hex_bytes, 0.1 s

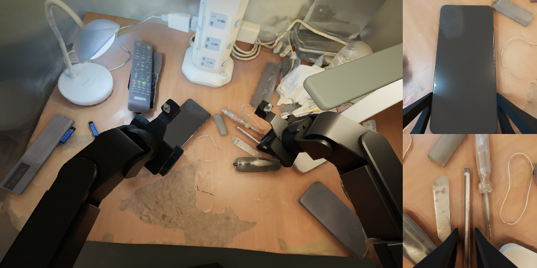R 220 466 182, -27 94 22, 61 -1 80, 21. L -25 465 178, 37 81 45, 77 1 -63, 77. Camera 480, 12 91 39, 99 -13 0

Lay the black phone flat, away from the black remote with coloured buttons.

800800800800800800C738107FE7E98058087FD59B
